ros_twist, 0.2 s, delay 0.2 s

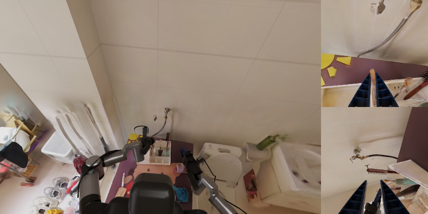R 480 -201 206, 91 32 -26, -29 3 -96, 26. L 593 44 148, 77 -17 -61, -4 -97 23, 8. Camera -69 -50 1229, 68 2 -73, 6 -100 3

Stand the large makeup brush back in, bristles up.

right_twist: {linear: {x: 0.001, y: 0.092, z: 0.003}, angular: {x: -0.06, y: 0.01, z: 0.06}}
right_gripper: {position: 0.037}
left_twist: {linear: {x: 0.032, y: 0.036, z: 0.167}, angular: {x: -0.24, y: 0.02, z: 0.10}}
left_gripper: {position: 0.000}
